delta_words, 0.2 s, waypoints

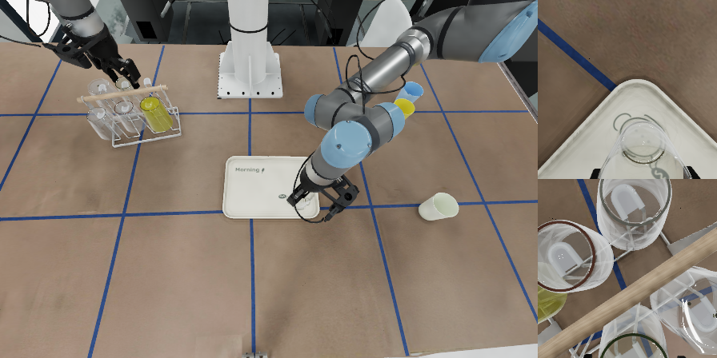R -431 550 575, 0 100 0, -93 0 36, 74. L 129 629 243, -8 99 8, -71 0 -71, 72. Camera 704, 4 91 41, 100 -5 0

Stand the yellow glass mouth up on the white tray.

R down 7 tipaway 0 close 1 L right 0 tipaway 0 close 41
